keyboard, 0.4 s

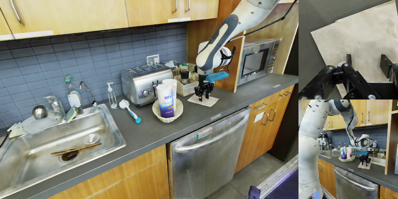R 306 438 832, 1 100 -2, -90 0 -44, 50. Camera 450, -5 44 90, 99 10 0

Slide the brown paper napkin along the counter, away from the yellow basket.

> d58 f1 w35 x1
